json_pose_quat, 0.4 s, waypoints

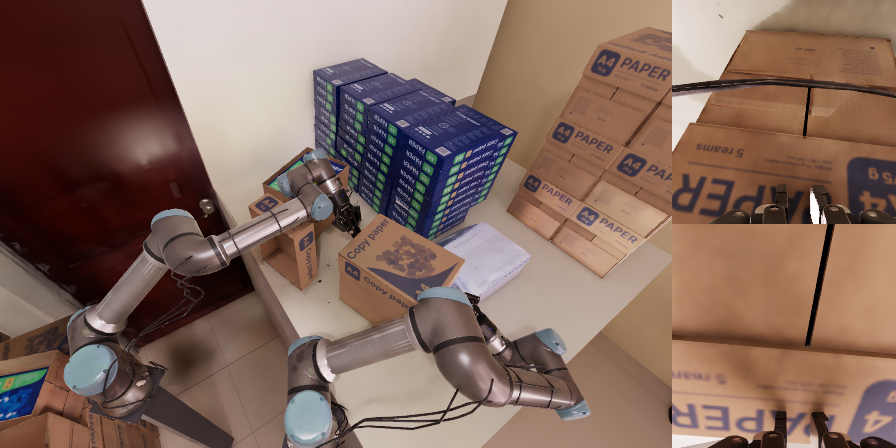R 396 -652 265, 37 77 52, -87 49 -9, 20. L 571 -338 274, -46 -59 -67, 86 -49 -15, 20. Camera -150 -406 1120, 66 13 -74, 19 -98 0
{"right": {"position": [0.396, -0.652, 0.265], "rotation": [0.763, -0.283, 0.402, 0.420], "gripper": 0.020}, "left": {"position": [0.571, -0.338, 0.274], "rotation": [0.140, 0.774, 0.485, -0.382], "gripper": 0.020}}

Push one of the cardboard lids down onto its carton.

{"right": {"position": [0.398, -0.651, 0.227], "rotation": [0.762, -0.282, 0.403, 0.420]}, "left": {"position": [0.568, -0.340, 0.240], "rotation": [0.141, 0.775, 0.481, -0.384]}}
